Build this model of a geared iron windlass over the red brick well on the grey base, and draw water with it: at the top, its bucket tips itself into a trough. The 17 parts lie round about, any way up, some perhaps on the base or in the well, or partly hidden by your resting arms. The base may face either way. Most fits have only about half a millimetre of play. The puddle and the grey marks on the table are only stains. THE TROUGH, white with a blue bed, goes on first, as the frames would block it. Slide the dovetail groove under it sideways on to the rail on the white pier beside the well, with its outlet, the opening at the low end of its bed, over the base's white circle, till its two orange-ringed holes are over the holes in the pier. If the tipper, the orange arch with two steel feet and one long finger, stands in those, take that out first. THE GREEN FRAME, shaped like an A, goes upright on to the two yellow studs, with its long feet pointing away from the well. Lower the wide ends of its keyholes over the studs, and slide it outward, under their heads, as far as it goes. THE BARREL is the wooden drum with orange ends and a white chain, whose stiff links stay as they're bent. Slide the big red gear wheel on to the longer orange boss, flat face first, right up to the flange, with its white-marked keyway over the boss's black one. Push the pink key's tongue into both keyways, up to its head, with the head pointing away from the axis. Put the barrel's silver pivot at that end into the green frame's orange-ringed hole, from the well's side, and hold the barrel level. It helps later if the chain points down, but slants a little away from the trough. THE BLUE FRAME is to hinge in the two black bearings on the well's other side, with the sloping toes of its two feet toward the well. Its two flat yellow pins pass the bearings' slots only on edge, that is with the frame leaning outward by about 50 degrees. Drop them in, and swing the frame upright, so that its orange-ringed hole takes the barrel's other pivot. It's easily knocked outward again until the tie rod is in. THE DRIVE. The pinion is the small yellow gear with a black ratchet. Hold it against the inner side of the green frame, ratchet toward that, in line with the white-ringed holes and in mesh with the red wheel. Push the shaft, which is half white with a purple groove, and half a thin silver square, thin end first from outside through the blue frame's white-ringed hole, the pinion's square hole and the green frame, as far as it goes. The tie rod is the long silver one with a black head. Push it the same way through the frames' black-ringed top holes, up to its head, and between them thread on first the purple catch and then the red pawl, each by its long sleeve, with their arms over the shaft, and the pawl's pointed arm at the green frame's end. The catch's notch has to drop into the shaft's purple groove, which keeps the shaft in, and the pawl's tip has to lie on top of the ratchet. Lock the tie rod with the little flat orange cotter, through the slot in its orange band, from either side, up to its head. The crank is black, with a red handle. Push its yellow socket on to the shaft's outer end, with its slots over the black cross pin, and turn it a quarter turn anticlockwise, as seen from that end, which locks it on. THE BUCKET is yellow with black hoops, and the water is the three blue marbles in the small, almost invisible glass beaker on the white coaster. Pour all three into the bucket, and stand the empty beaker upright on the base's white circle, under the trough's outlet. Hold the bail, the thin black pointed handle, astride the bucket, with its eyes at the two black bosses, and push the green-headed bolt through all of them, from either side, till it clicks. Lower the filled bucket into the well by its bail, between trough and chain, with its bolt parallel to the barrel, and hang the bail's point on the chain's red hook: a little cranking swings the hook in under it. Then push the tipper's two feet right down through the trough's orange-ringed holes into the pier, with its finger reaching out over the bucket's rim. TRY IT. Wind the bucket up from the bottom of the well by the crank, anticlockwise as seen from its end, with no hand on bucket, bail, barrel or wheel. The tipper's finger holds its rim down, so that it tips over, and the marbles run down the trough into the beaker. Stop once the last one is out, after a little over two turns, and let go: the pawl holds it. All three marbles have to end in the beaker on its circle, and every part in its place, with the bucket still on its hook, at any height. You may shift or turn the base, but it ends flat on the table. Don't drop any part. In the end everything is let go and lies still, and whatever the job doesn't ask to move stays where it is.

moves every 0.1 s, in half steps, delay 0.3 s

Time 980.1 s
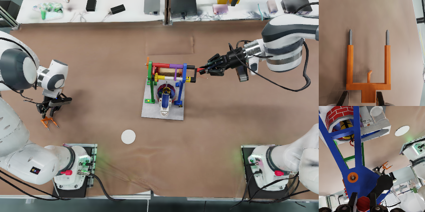C571 R543659345412547491491467406018e648566260 L324727309454559434461420455037e388583301

L484494492501506506500
L484494492501506506500
L484494492501506506500
L484494492501506506500
L484494492501506506500
L488494492501504506500
L496494495
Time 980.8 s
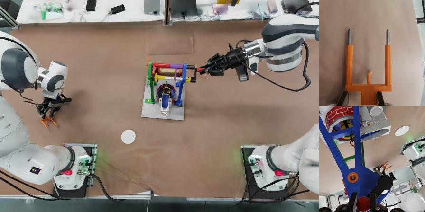C571 R543659345412547491491467406018e648566260 L323727309454559434461419456037e388584302

L501496498
L502496501
L502496501
L502496501
